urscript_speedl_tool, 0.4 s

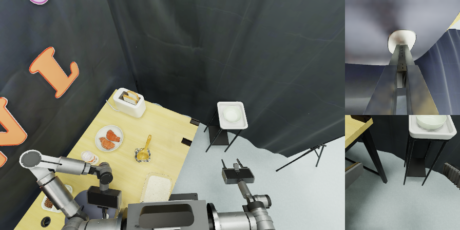R 376 1140 259, -2 61 79, 100 -2 4, 92. L -348 1058 -55, -11 71 -70, 99 0 -15, 0. Camera 1282, 0 89 46, 100 0 0

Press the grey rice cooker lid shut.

speedl(in_tool([0.000, 0.000, 0.000, 0.00, 0.00, 0.00]), a=5) # right
rq_move(0) # right
speedl(in_tool([0.014, 0.003, 0.012, 0.00, 0.00, -0.01]), a=5) # left
rq_move(255) # left
